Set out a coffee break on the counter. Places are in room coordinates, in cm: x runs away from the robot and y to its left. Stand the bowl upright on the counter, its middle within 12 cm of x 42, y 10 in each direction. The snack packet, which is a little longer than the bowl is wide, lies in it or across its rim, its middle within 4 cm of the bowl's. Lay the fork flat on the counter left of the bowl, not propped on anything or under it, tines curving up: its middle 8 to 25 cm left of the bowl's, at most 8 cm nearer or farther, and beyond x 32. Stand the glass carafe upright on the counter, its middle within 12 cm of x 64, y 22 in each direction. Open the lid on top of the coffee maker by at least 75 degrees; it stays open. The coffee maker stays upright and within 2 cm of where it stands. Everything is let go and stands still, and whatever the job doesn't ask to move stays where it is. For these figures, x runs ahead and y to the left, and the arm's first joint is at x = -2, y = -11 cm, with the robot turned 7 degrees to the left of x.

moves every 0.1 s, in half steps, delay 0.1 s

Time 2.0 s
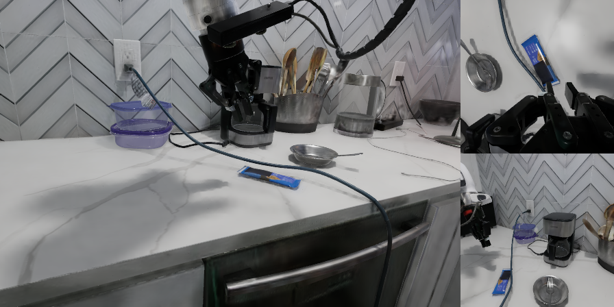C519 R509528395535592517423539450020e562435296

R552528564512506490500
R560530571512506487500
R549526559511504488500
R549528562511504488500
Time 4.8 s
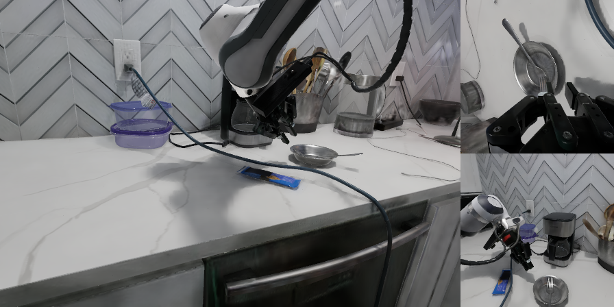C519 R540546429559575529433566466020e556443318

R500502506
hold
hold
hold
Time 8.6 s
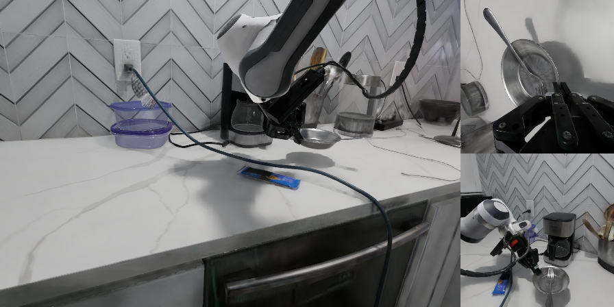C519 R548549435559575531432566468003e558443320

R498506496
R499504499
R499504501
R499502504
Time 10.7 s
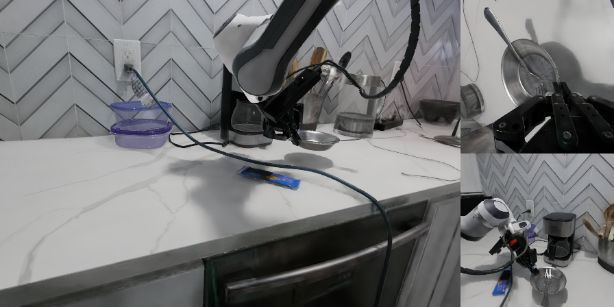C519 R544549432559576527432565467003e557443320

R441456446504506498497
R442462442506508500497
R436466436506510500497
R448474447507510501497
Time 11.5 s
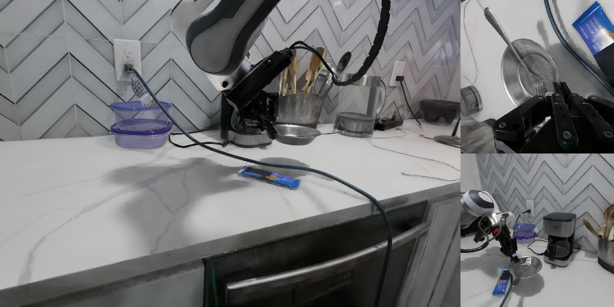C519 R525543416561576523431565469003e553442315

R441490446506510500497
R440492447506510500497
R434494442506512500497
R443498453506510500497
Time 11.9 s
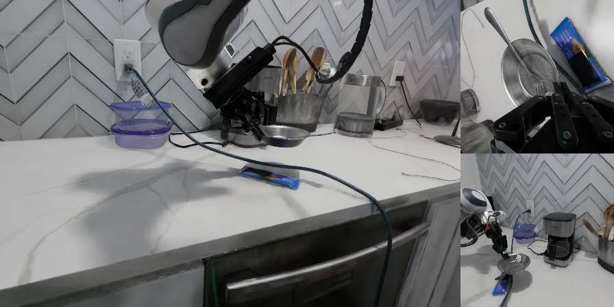C519 R516541408561576522430565471003e551442314

R440502453507510498497
R439506452507512498497
R430508446507512498497
R440506456506512500497
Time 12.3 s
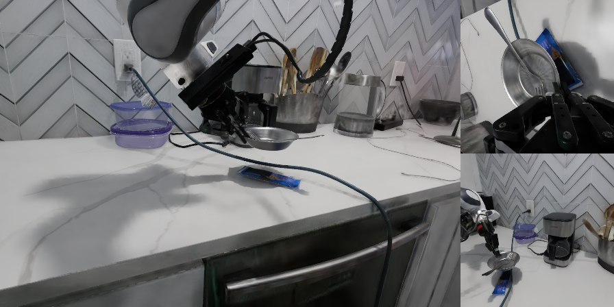C519 R507542400562576520429565473003e548443313

R439510454506512500497
R439514454506512500497
R433518449507512498497
R442518457507510498497
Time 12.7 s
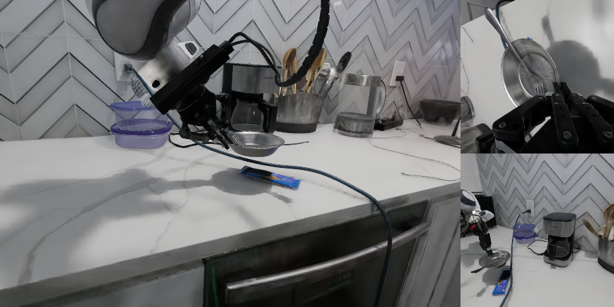C519 R498543392562576518428565475003e544445314

R440522456507512498497
R436524455507512498497
R431528450507514498497
R442524460507512498497
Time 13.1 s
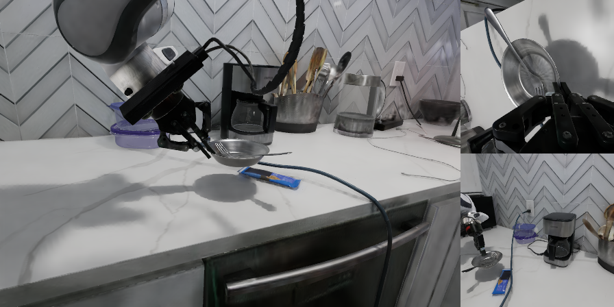C519 R488547385563576517428565477003e539448316

R447532463507510498497
R453536468507508498497
R459538471506508500497
R464536475507508498497
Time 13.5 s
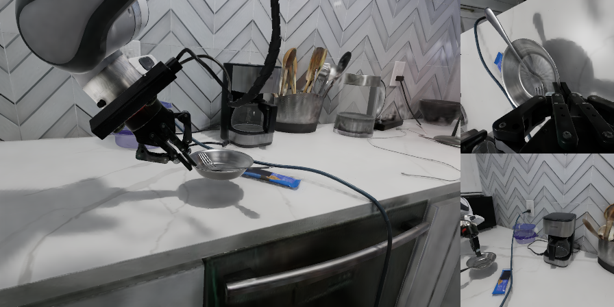C519 R481552379563576516427565478003e535451317

R471530479507508498497
R475524483507508498497
R481514488507508498497
R488512492507506498497
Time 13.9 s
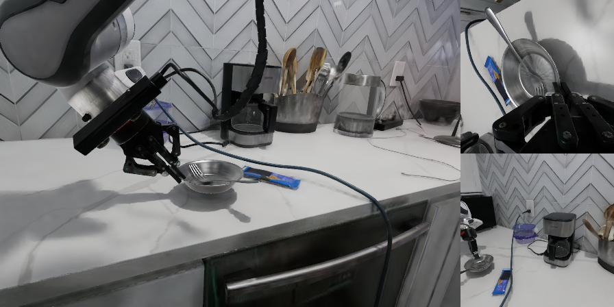C519 R477556376563576515427565478003e532454319

R491512495507506498497
R494516495507506498497
R494518495507506498497
R494520495508506500497
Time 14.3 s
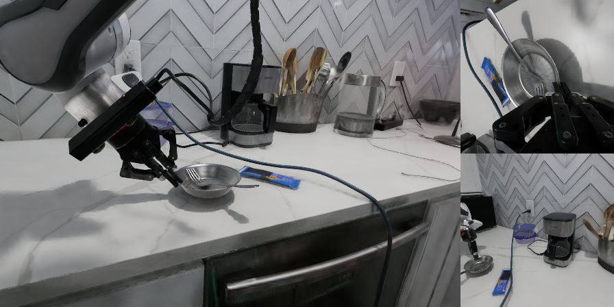C519 R477558375564576514427565478003e530455319

R493516496508506500497
R494512497507504501497
R493506499507504501497
R494504500507504501497
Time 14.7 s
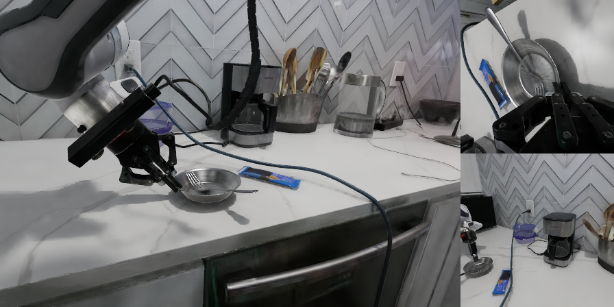C519 R477560375564575514428566479003e530456320

R493504502509504502497
R494504500507504501517
R494504500507504501517
R496504502506502500516
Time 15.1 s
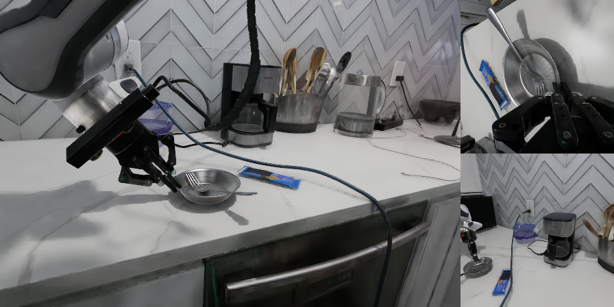C519 R476560374564575514427566481012e529456320

R499504504504500501507
R500504506
R502502507
R502502507
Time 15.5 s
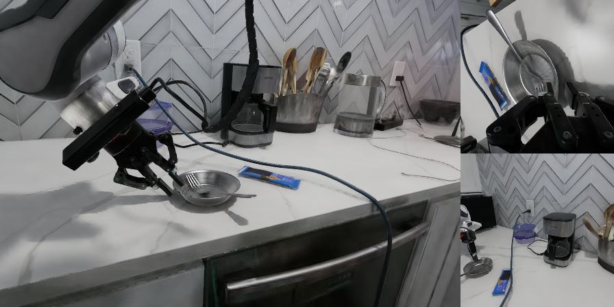C519 R476560374564575515427566483020e529456319

R502502504
hold
hold
hold
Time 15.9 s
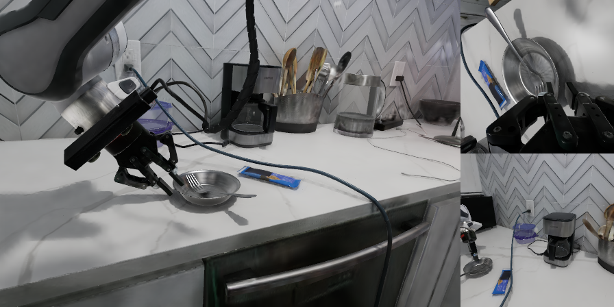C519 R475560375564576515426565483020e529456320

hold
hold
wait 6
R498468496489492509500
R494440492477486519500
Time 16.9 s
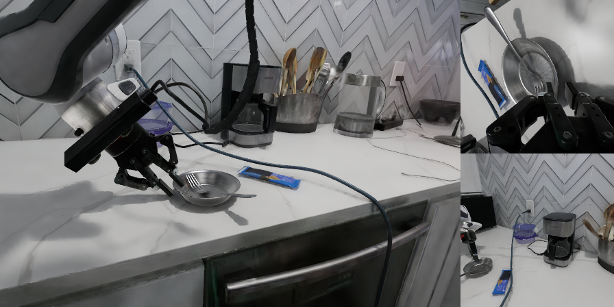C519 R475560375563576516427565482020e531454319

R512436490466480528500
R535442489460478534500
R555456488458476534500
R565468486458474534500
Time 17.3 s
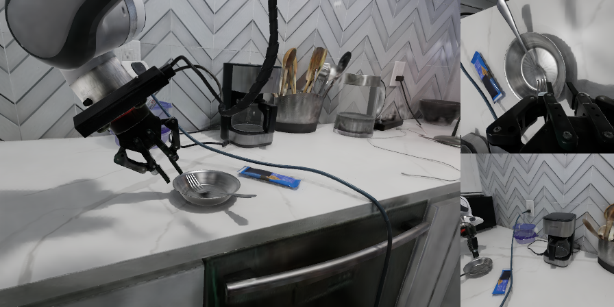C519 R476553376551586508421550464020e538449316

R566480482458474534500
R560486479459474536500
R542490478471480525500
R536498479476482524500
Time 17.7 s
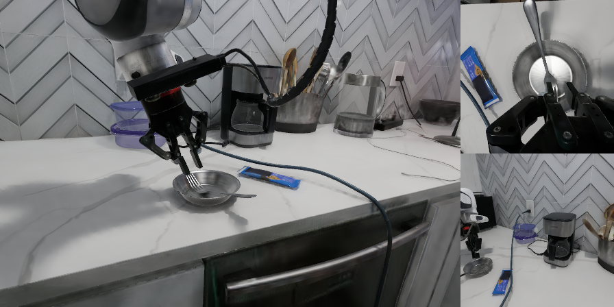C519 R485550376536593496420529447020e548442311

R527504479477482522500
R525508479474484522500
R521504486480488519500
R517502491482490516500
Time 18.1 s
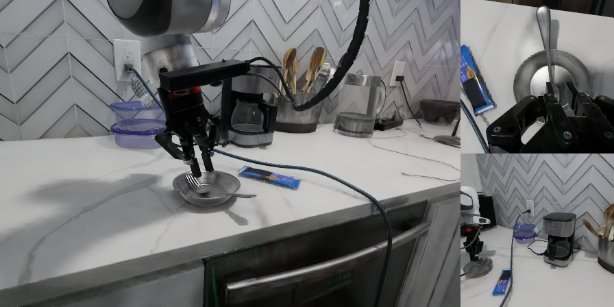C519 R490552375529595489422516439020e552440308

R512502490485490516500
R511502488485490516500
R511502488485490516500
R512502490484490515500
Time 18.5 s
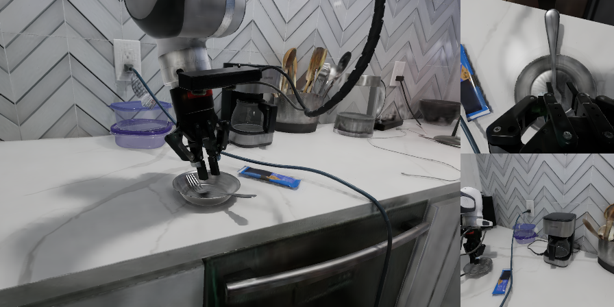C519 R492553374524596484425508435020e554439308

R508498491488494513500
R501496493491496510500
R495494493495498509500
R494492492496498507500
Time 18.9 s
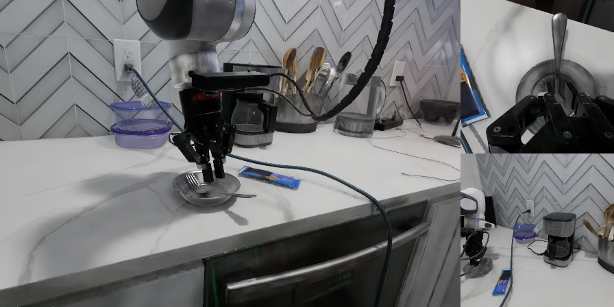C519 R494554374522596480426503433020e555439308

R494492492497500506500
R494492492497500506500
R494494495
R497496497
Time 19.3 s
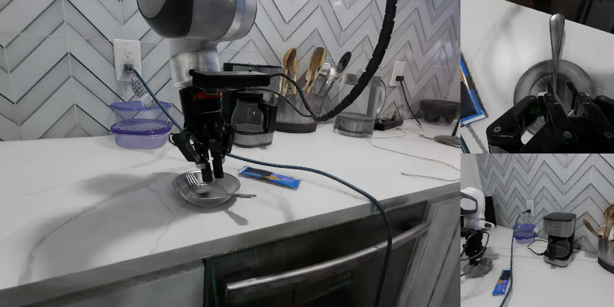C519 R493553373520596480426501433020e555439307

hold
hold
hold
hold
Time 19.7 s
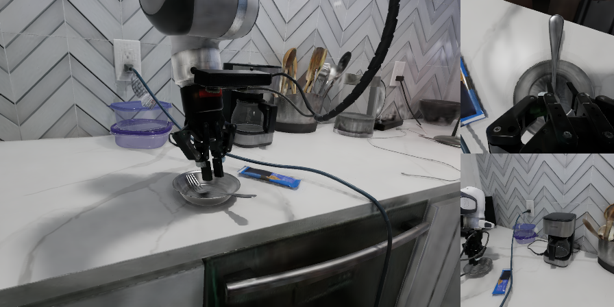C519 R493553373519596479426500433020e556439307

hold
hold
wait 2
R508522497500498500500
R517544494
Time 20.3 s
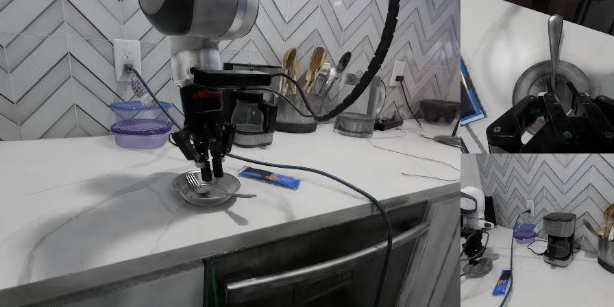C519 R493553373519596480426500433020e556439307

R518550492
R515548492
R508532497
R504518501
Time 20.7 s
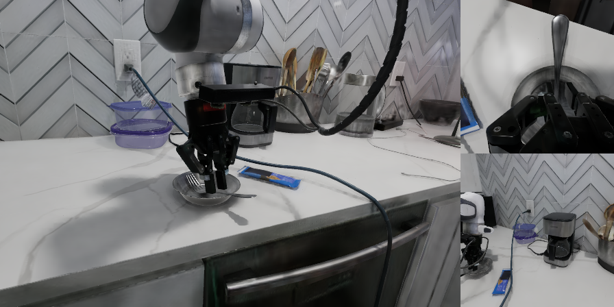C519 R496560371519596479426500433020e556439307

R502508504
R500504506
R500504506
R500504506
R500504506499496499480
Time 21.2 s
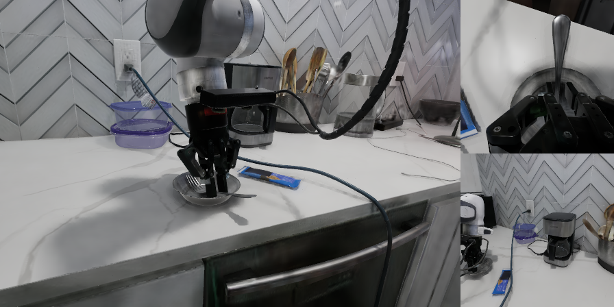C519 R496560371518596479426500432020e556439307

R500504506499498499480
R500504506500498497483
R499502507500498497492
R499502507500500497494
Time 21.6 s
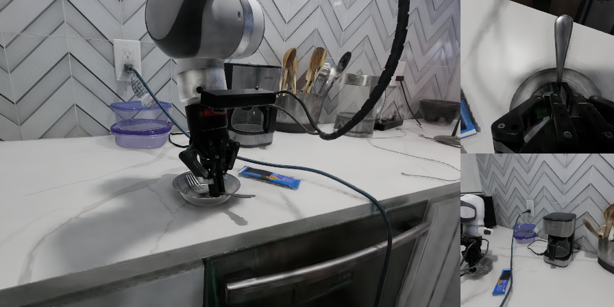C519 R496561371519596480427500432006e556439307

R499502504499500499494
R497502503499500499494
hold
hold
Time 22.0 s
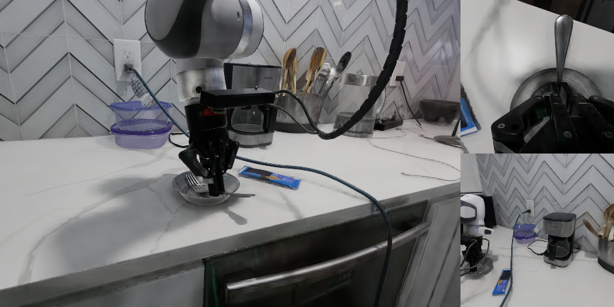C519 R495561372519596480427500431006e555439308

hold
hold
R503456497
R503412497
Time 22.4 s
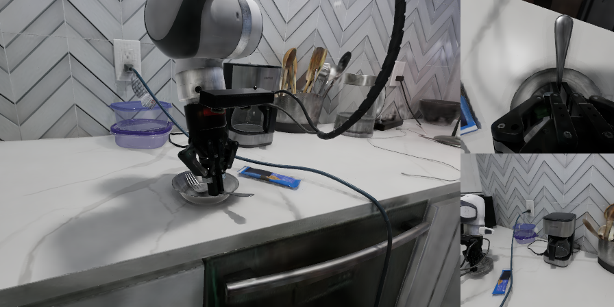C519 R495560372519596480427500431006e555439308

R503414497
R501428496
R504452490
R507472487
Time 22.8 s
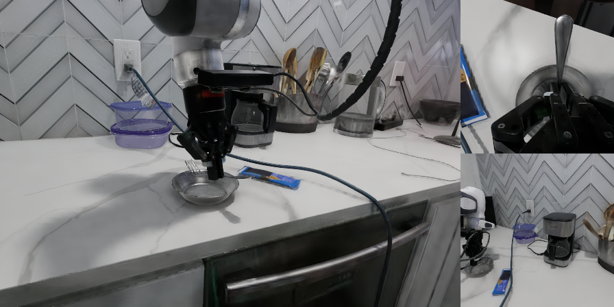C519 R495552374520596480427501431006e556438306

R506480484
R505482486
R504482487
R502484489
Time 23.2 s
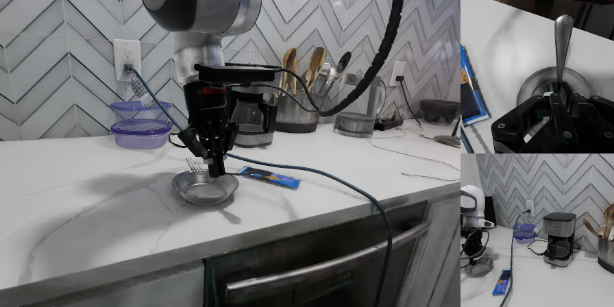C519 R495551373520596479427501431006e557438305

R502490491
R503498494
R501504496
R503508497
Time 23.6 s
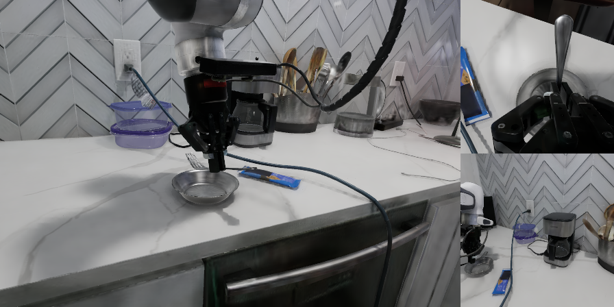C519 R496549372520596479427500431006e557437304

R501506499
R500504500
R496502502
R496502502
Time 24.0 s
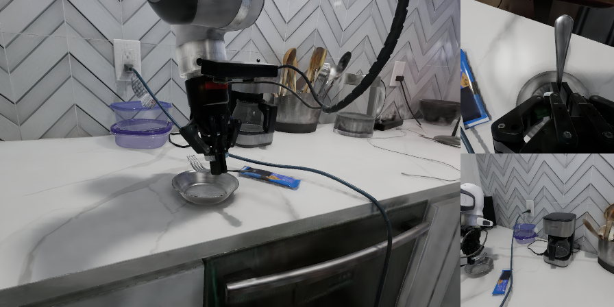C519 R496550371520596479427500431006e557437304

R496502502
R497502503
R497502503
R497500503
R497502503
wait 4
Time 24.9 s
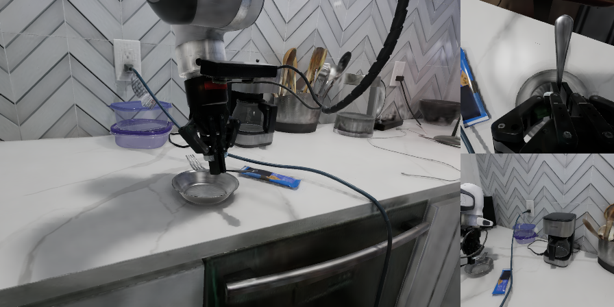C519 R496550372519596479427500431006e557437303

R471500490509510505494
R443500480516518509494
R438500473517522511494
R428498463520526510494
R425496461522530512494
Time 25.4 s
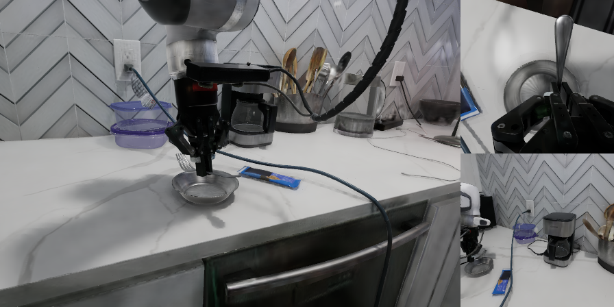C519 R487550370512598485422500437006e557437302

R433496466520528510494
R431498463520530510494
R428500463522532512494
R435502467519528512494
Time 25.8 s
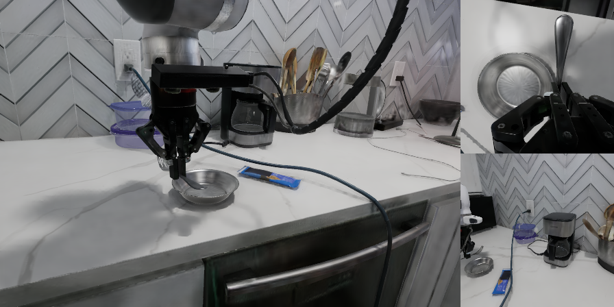C519 R475550365504600494415500448006e557436298

R442520468513520507494
R452534475509514502494
R458542483506508500494
R461546489504506498494
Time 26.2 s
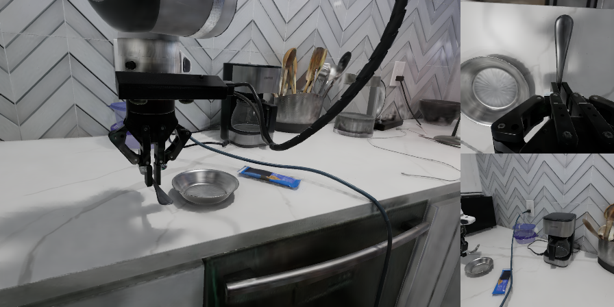C519 R467553360499600499411499454006e556437297

R463544493
R470534497
R479530499
R483526504
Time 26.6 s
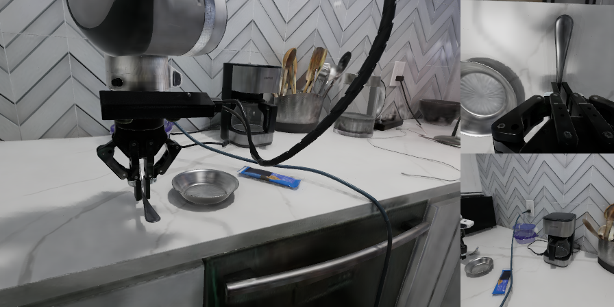C519 R464558358499600499411499455006e554438300

R487524505
R487526505
R490526505
R490528505
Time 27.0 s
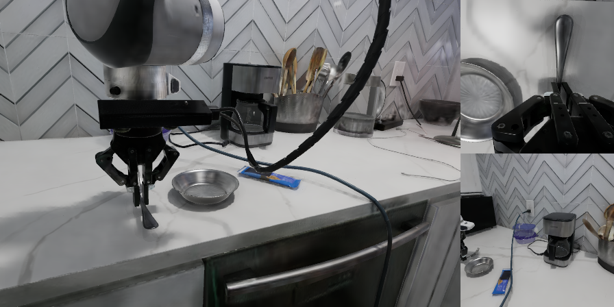C519 R463561359499600499411499455006e552438302

R492524503
R493518502
R493514502
R493508502
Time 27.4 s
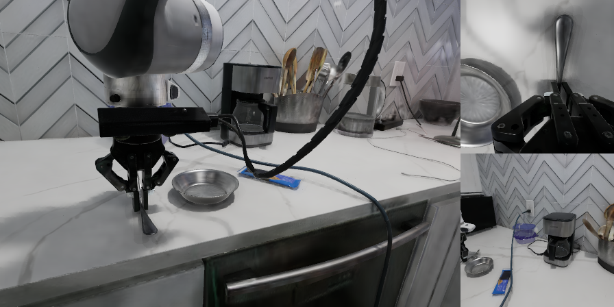C519 R463563359499600499411499455006e551439303

R493508502
R493506502503502497518
R493506502501502499518
R493504502501502499517
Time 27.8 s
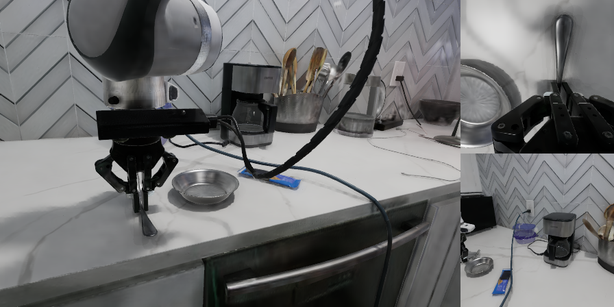C519 R463563358500600500410500456015e551439303

R494502503499500499508
R496500504
R497498506
R500498503
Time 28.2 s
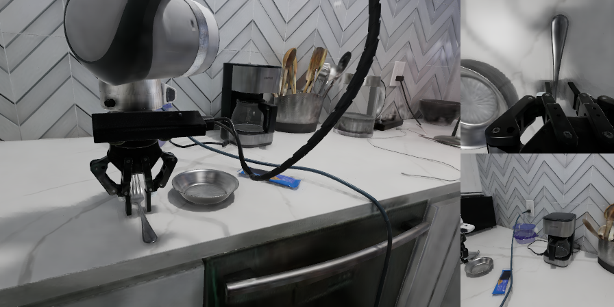C519 R462564359500600501410500456024e551439304

hold
R504498498
R506498497
R506498497
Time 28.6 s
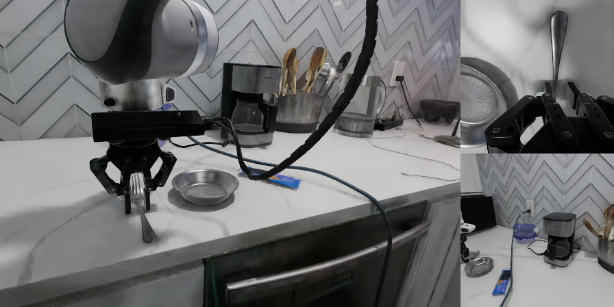C519 R461564359500600500410500456024e550439305

R504498498
hold
hold
hold
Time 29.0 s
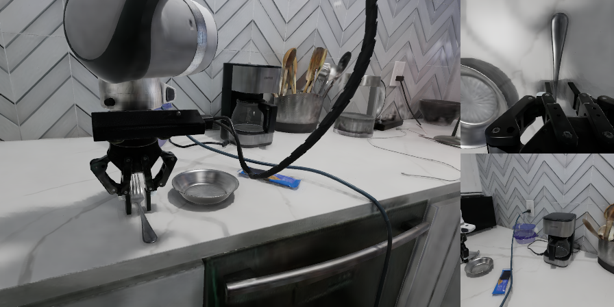C519 R462564359500600500410500456024e551439304

R510456509503498503500
R518412522506498503500
R545390552512498508500
R567382575517498511500
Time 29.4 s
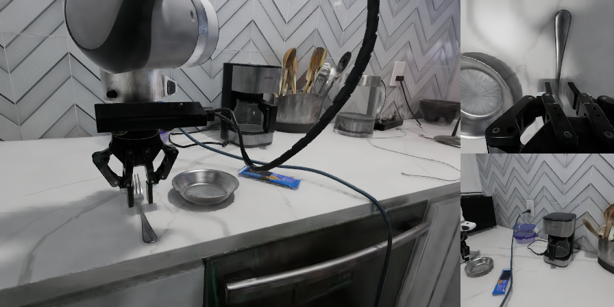C519 R463557363500600502411501455024e553438302

R589390590522496515500
R602402593522496515500
R604410590523496516476
R599414591523496519476
